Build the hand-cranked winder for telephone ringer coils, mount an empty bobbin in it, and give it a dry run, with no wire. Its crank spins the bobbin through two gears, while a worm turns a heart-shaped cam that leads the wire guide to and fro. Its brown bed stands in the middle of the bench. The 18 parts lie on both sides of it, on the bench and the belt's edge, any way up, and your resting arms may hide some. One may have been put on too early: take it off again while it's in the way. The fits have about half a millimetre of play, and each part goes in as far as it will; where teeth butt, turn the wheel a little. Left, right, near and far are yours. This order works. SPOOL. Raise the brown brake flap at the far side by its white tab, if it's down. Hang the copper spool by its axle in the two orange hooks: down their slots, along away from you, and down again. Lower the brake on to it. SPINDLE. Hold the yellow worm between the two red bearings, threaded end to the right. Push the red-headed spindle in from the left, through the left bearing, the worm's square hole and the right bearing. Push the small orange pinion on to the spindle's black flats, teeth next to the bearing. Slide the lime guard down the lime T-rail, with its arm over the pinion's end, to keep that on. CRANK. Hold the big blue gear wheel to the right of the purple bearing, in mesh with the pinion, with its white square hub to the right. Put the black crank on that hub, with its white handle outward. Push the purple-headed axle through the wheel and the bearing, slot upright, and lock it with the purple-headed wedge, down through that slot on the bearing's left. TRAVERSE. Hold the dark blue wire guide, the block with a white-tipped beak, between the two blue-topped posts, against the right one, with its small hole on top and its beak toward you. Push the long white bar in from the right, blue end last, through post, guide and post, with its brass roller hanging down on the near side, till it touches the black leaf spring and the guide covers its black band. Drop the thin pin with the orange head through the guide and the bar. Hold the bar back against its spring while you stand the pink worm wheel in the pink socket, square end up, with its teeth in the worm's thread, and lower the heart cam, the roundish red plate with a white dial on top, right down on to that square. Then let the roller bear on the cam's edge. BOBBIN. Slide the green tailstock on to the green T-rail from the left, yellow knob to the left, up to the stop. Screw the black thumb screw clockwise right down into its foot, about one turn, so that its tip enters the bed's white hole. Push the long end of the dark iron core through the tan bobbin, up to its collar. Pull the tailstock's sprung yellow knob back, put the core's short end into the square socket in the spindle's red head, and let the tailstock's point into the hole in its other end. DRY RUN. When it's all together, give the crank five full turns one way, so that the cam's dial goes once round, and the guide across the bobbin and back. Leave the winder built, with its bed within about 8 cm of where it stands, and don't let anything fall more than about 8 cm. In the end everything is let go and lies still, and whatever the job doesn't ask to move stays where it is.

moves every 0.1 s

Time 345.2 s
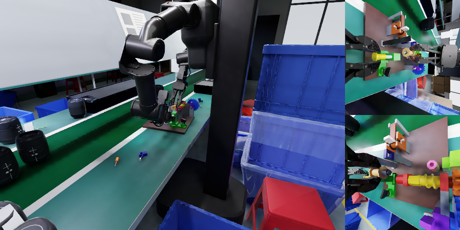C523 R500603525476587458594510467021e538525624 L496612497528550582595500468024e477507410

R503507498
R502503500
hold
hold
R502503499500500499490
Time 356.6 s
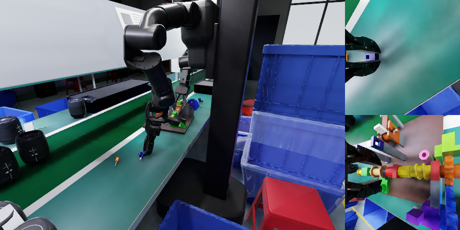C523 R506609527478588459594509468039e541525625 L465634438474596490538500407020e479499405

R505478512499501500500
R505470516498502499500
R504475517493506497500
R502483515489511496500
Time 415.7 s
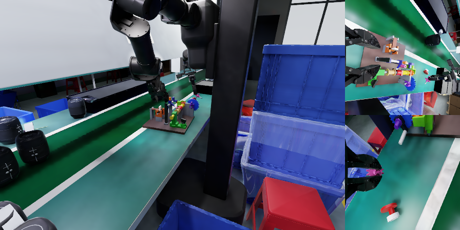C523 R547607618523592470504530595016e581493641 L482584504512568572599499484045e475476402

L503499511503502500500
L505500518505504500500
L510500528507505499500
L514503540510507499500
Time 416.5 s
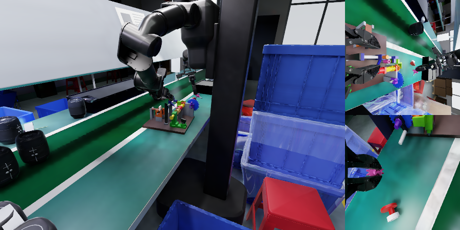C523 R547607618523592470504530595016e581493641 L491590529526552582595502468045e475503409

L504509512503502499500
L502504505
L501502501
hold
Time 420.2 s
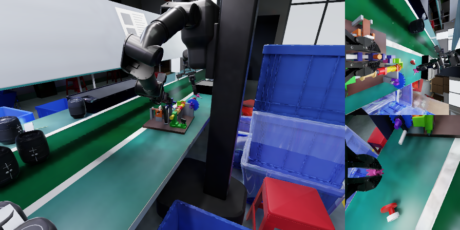C523 R547607618523592470504530595016e581493641 L491596532528550582594501467020e476510413

L499499498
hold
hold
R499493499
R498486497501500501490
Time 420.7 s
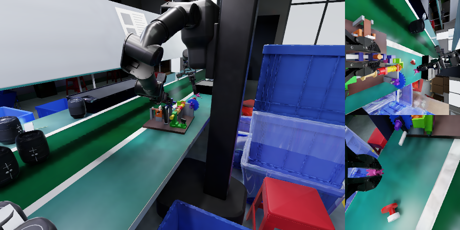C523 R546605618523593470504530595016e581490642 L491596531528550582594501467020e476510413

R496471496501499503490
R496459493501499504490
R489457485502497509490
R484460475503496514490
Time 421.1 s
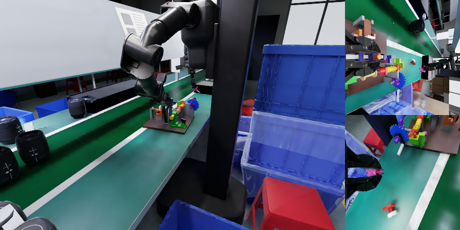C523 R541590613512595472500528596016e580469644 L491596531528550582594501467020e476510413

R481470460503495519490
R476479452504494522490
R478488452503495520490
R480493457502496518490
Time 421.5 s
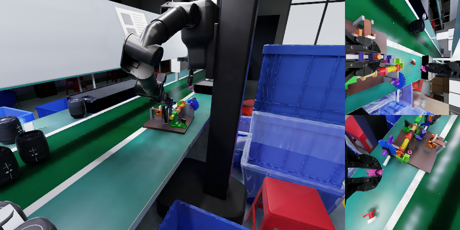C523 R530583597484596479485519597016e580453642 L491596531528550582594501467020e476510413

R487497469500497512490
R493498476499498507490
R493500485500499506490
R494500485500499505490
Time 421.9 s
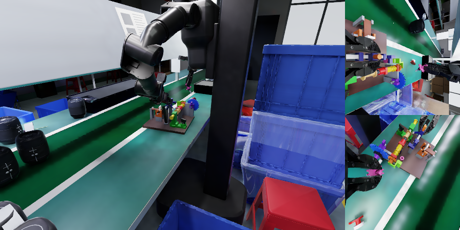C523 R526582589473594479480516597016e582457642 L491596531528550582594501467020e476510413

R488501478501498510490
R480500467501496516490
R476503451501496520490
R470506444502495524490
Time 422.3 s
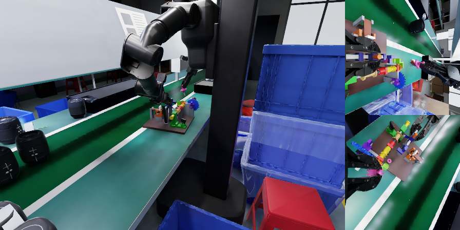C523 R514583577449584482471503596016e584472642 L491596531528550582594501467020e476510413

R475512445500496521490
R481520456500497517490
R489527472501498510490
R496531483500499505490
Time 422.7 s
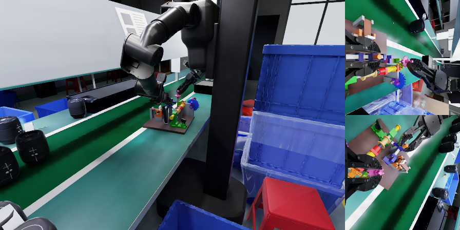C523 R507591562432571480467495594016e589498636 L491596531528550582594501467020e476510413

R497523491
R499516494500500501490
R499506496
R501502497
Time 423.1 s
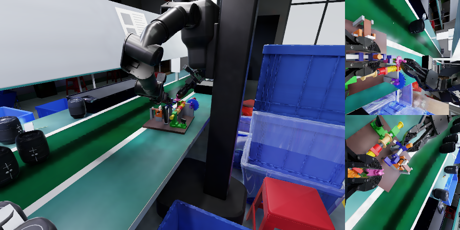C523 R506596560431570481467493594016e590504633 L491596531528550582594501467020e476510413

R500500498
hold
R500499498
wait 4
R499500499500502500490
R499499499500504500490
R500499499501505499490
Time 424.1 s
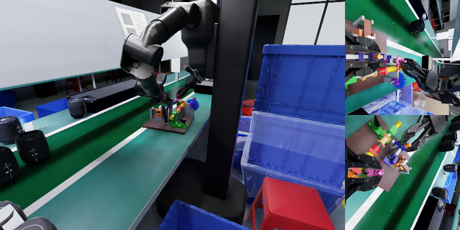C523 R506596560430570483470493595016e591505632 L491596531528550582594501467020e476510413

R501500499501505499490
hold
hold
hold
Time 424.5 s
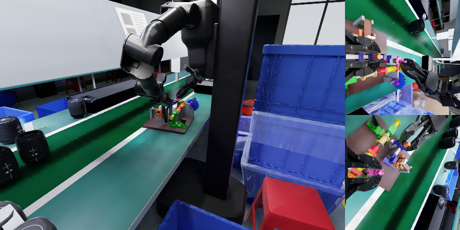C523 R506596559430570485473493596016e591507631 L491596531528550582594501467020e476510413

hold
R500504501
R501507500501499500490
R501510500
R500511500
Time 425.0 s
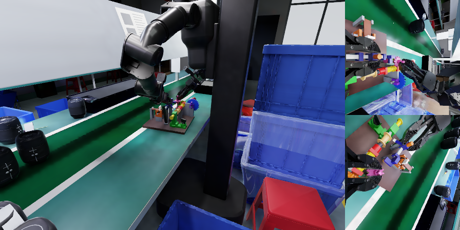C523 R506599559430570486472492596016e591508630 L491596531528550582594501467020e476510413

R499510501
R499508500
R500505500
hold
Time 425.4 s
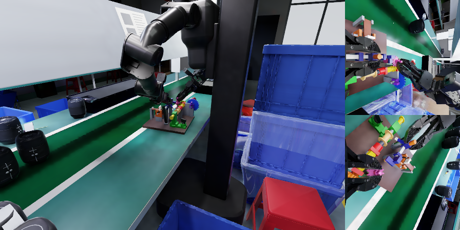C523 R506601560430570486473492596016e591509629 L491596531528550582594501467020e476510413

hold
hold
R500502500
R500504500
R500506500
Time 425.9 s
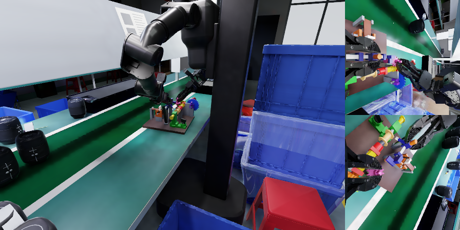C523 R506602560430570486473492596016e591510629 L491596531528550582594501467020e476510413

R500507500
R500507500
R500506500
R500504500
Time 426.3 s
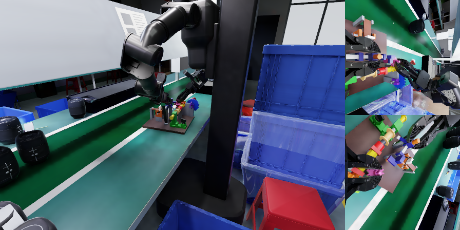C523 R506605560430570486473492596016e591511628 L491596531528550582594501467020e476510413

hold
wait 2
R500501500
R500503500
R500504500
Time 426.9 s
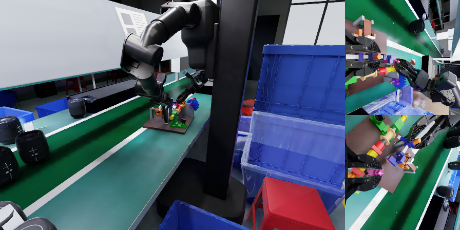C523 R506606560430570486473492596016e591512628 L491596531528550582594501467020e476510413

R500504500
R500502500
hold
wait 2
R501501500500500500514
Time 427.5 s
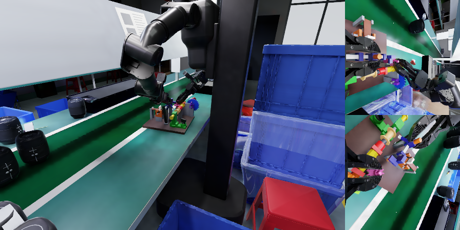C523 R506606560430570486473492596016e591512627 L491596531528550582594501467020e476510413

R501501500500500500513
R500501500500500500510
R499499500500500500505
hold
